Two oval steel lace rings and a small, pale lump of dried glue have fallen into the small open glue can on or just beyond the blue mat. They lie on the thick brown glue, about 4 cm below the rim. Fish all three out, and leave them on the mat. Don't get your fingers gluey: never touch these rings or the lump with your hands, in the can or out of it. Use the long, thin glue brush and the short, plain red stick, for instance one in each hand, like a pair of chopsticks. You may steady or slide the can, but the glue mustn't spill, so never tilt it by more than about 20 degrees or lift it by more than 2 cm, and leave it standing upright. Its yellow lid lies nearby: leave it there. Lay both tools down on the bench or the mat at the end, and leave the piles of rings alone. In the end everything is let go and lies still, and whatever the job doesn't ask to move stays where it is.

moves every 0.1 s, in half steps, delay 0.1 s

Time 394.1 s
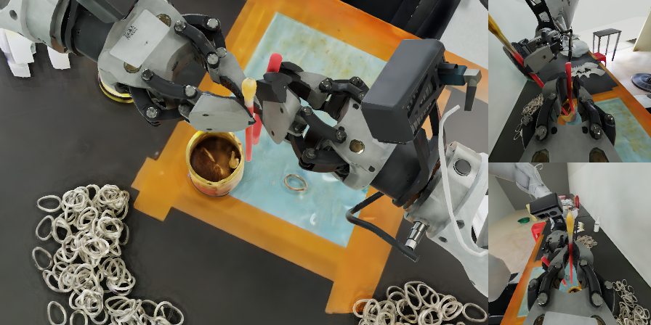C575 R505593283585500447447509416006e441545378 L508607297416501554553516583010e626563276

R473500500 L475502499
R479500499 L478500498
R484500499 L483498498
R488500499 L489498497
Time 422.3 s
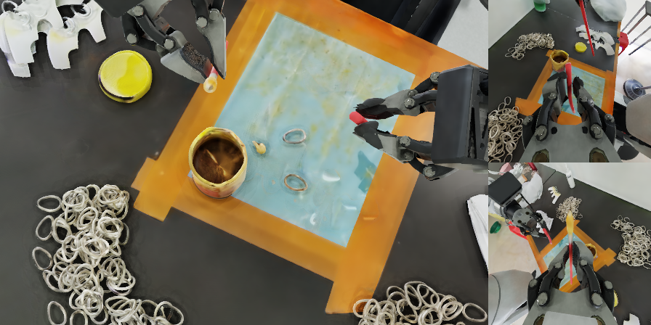C575 R498605295550551430414536465006e437534400 L534620292414549514504479598010e657550285

R483544515529520508495 L525520483509476473500
R483552515531520507495 L525528483509476473500
R483554515532522506495e500510478 L522530482509476473500
R486556516531522507495e501514475 L523530484509476473500
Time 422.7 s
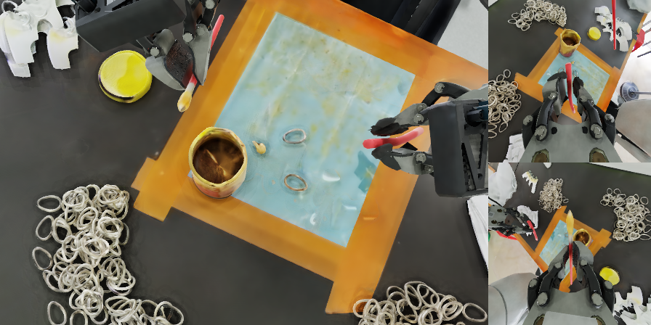C575 R493615298535569436408536488006e437533397 L540627288424565503481474595010e658549286

R487554514531520507495 L521528484509476473500
R485556515532520506495 L523530484510476472500
R482554514531522507495 L520530483509476473500
R483556515531522507495 L521532480509476473500
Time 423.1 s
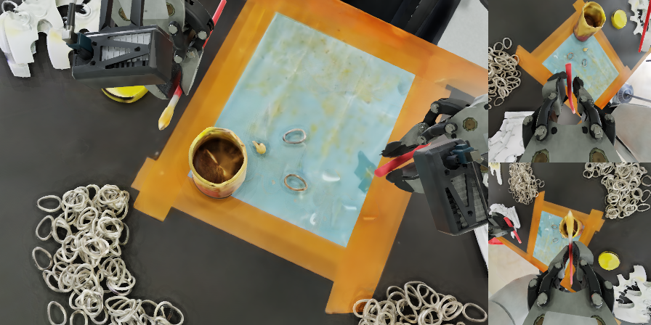C575 R489626300521583448406531512006e438535389 L545633285440580495459474587010e655550284

R485554515531520507495 L522532482509476473500
R484554513531520507495 L523532479509476473500
R484554513531522507495e515528454 L523532479509476473500
R482556514531522507495e516530453 L522534477509476473500
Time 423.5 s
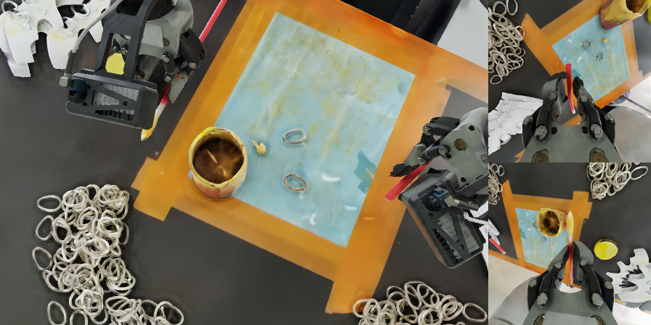C575 R485637303509594466408521533006e440538379 L551641282459591493439479576010e650554282

R484556513532522506495 L521532480509476473500e469528492
R486556512532522506495 L523532479509474473500e467528492
R488556508531522507495 L524536481510474472500
R495554507525518505495 L523536484510474472500
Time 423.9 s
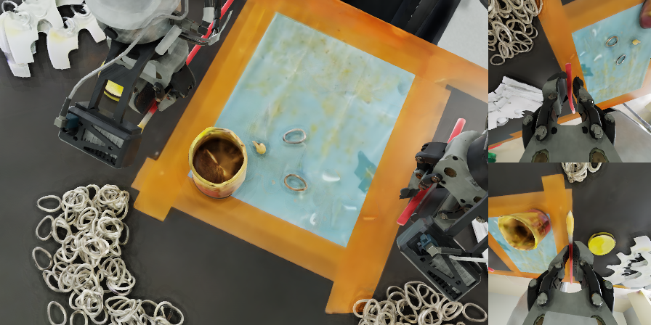C575 R481648306500599487414507551006e444543369 L556648279479598494423488563010e643558280

R501550502518512504495 L518534482508476471500
R501540502510506502495e524508463 L510534488506480477500
R504532503504504500495e517500473 L504532491506484481500
R496524502 L503528496503490489500
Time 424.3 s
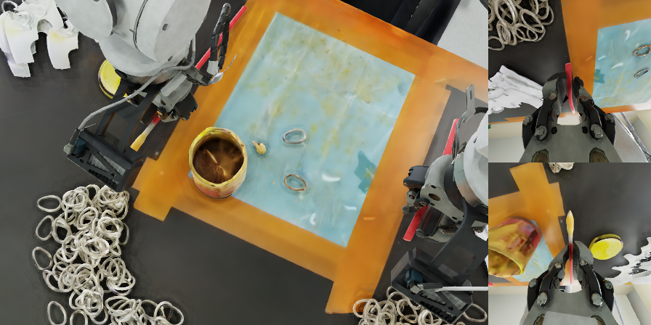C575 R481657306498600495418501557006e449547362 L558655277497600498414498550010e635562278

R498520501 L500522496500494496500
R501514502 L502520499
R501508502e508488485 L502520499
R501504502500498500515e509482482 L502514499
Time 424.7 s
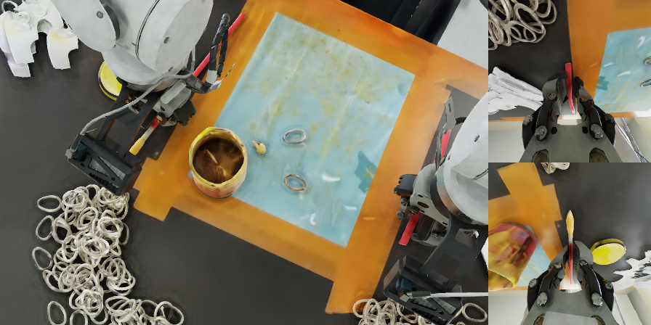C575 R482660306498600495418501557007e450546360 L558659277499600498412500548010e632564278

R496500500501498502515 L502510499
R498500501500500500524 L502504499500500500514
R500500500500500500514 L502502499500500500508
R501500502502500499508
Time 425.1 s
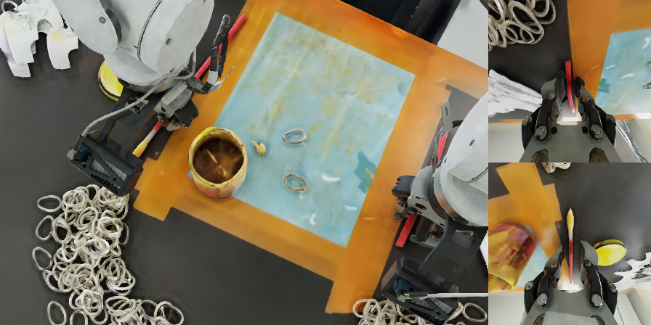C575 R481660306498600495418501557030e451545359 L558660277499600498412500548020e631565278

hold
hold
hold
hold
R500498500 L501500497500500500513
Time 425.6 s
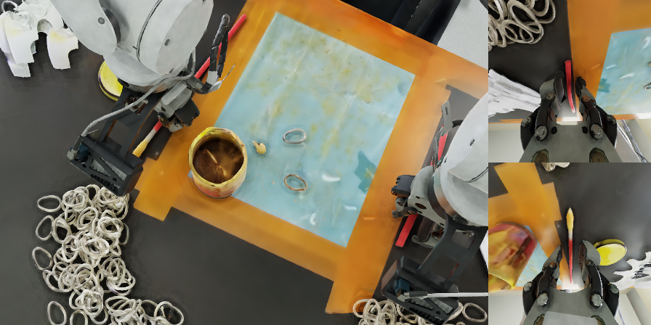C575 R481660306498600496418500557032e451545359 L558660277499600498412500548019e631565278

R500494500 L499500498500500500513
R500474500 L499498498500500500509
R501456502e496454497 L500496500
R496432500e493434504 L500478500
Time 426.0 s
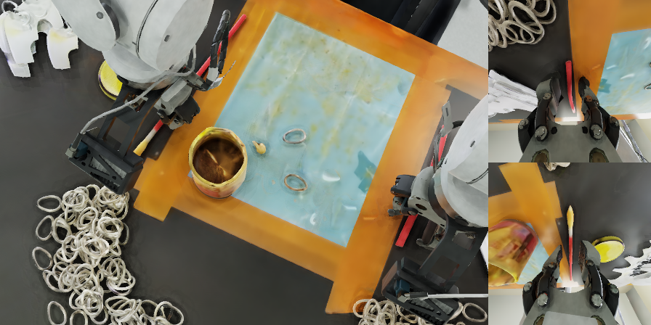C575 R482655307499600497418501557032e450540359 L558660277499600498412500548031e632564278

R488418499 L497460499
R471416513498500501515 L498440496
R454420524498500501515 L501426497
R441444530498500501524e482436548 L514428488500500500513
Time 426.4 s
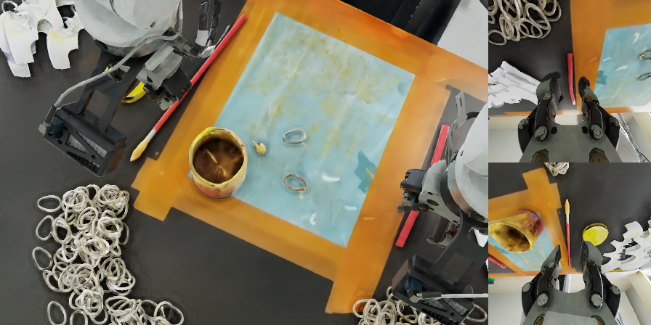C575 R477640310498600496417501556045e448529364 L559650276499600499412499548031e635560277

R443466529498500501516e489448540 L527436479497500499514e538466500
R452480529501502502509 L530452480497500499509e538482508
R471490517501502502511 L528470485501498502517
R484496508500500500510 L530484484501500502516
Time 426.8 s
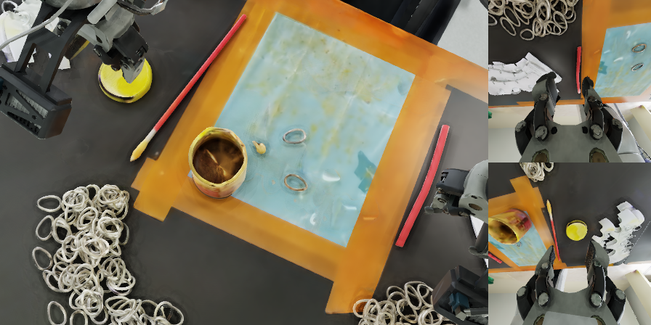C575 R468635314498600496418501557064e445521370 L565640273499600498412500548049e641553277

R492500506500498500506 L527488483500500500510
R492500506e507484496 L521488489
R494500505e508482494 L516490492
R492498502 L514492493
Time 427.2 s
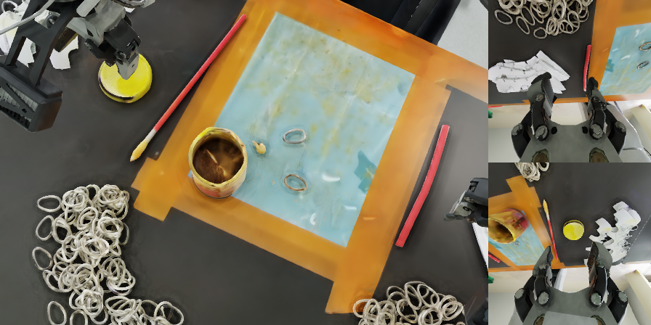C575 R467635315498600496417501556069e445519371 L570638269499600498412500548059e645551278

L507494496
L505496497500500500511
L507498496500502500511
Re509488491 L511498494500502500507
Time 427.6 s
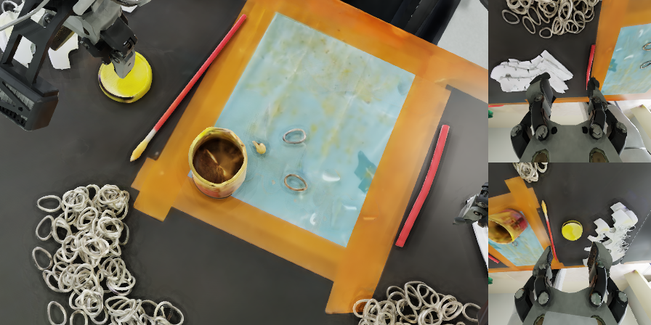C575 R466635315498600496417501556069e446518370 L572638268499600498412500548068e647550278

Re511486490 L511498494
L507498496
hold
hold
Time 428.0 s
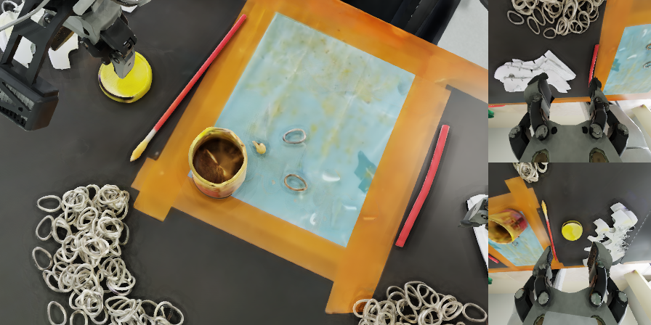C575 R466635315498600496417500556069e447517370 L573638267499600498412500548069e648549279

hold
hold
hold
hold
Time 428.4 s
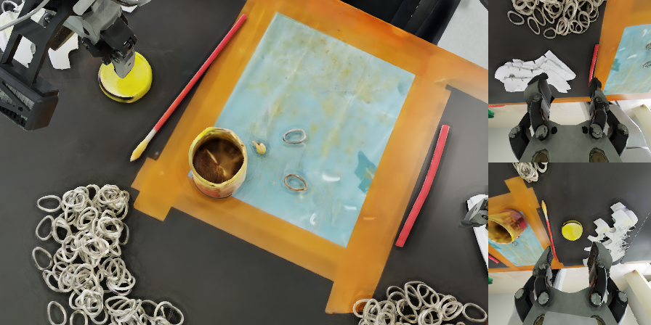C575 R466635315498600496417500556069e447516369 L573638267499600498413500548069e648549279

hold
hold
hold
hold
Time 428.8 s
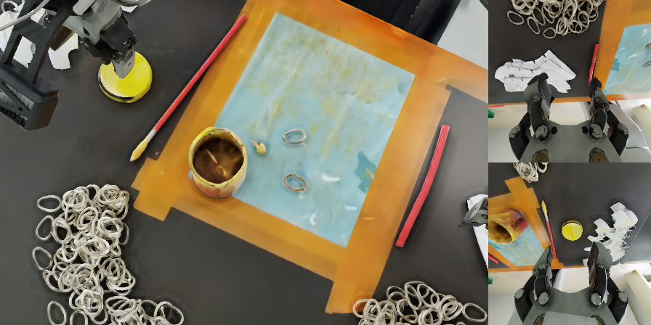C575 R466635315498600496417501556069e447516369 L573638267499600498413500549069e648549279

hold
hold
hold
hold
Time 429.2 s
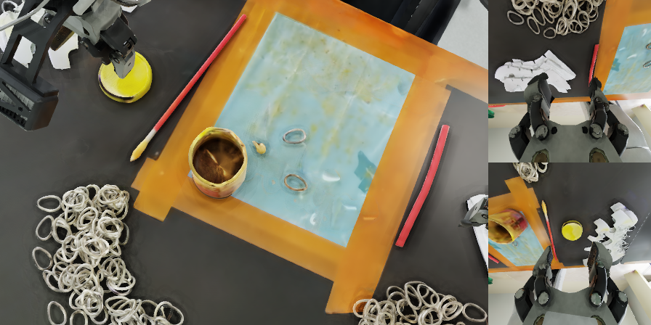C575 R466635315498600496417501556069e447516369 L573638267499600498413500549069e648549279

hold
hold
hold
hold
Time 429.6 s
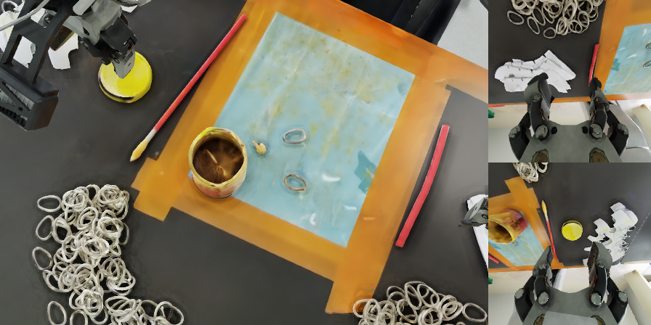C575 R466635315498600496417501556069e447516369 L573638267499600498413500549069e648549279

done
